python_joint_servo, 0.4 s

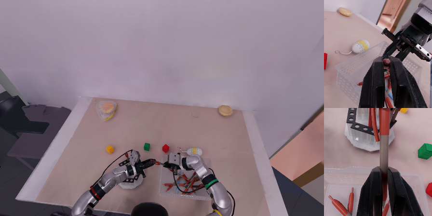R joints -83 -56 69 20 56 8 60, 348 -32 146, 10 83 -55, 99 -2 15, 8. L joints -49 63 -39 -9 -94 16 -19, 342 26 192, 47 -88 -6, -79 -45 42, 7. Camera -46 -31 991, 68 3 -73, 6 -100 1
right.servo_j([-1.443, -0.979, 1.208, 0.350, 0.975, 0.134, 1.046])
right.gripper.move(0.008)
left.servo_j([-0.860, 1.096, -0.683, -0.158, -1.639, 0.280, -0.330])
left.gripper.move(0.007)

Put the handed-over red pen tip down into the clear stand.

right.servo_j([-1.443, -0.983, 1.208, 0.344, 0.975, 0.130, 1.042])
right.gripper.move(0.026)
left.gripper.move(0.000)
